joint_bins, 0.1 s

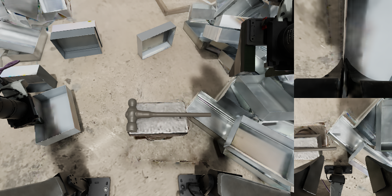R joints -11 85 109 -87 -4 -9, 273 -266 302, 45 -1 -89, -2 -100 0, 87. L joints 38 89 57 -41 4 14, 231 397 58, 27 13 -96, 40 -92 -1, 3. Camera 78 1 559, 44 -3 -90, -2 -100 2

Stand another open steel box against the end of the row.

128 128 128 128 128 128 255 128 127 128 127 128 128 0
